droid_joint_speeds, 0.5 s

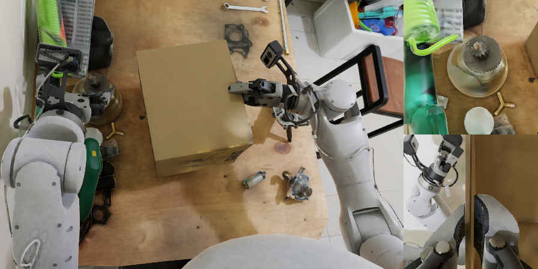R joints -60 -59 74 -84 23 9 70, 456 -89 242, 18 97 -16, 2 -16 -99, 5. L joints 88 -85 -94 -127 78 -6 -63, 463 245 222, 83 -12 -55, -13 -99 2, 121. Camera 151 192 848, 29 -30 -91, -9 -96 28

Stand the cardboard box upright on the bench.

[0.52, 0.16, -0.40, -0.42, -0.34, 0.55, 0.00, 1.00, 0.00, 0.00, 0.00, 0.00, 0.00, 0.00, 0.00, 0.00]
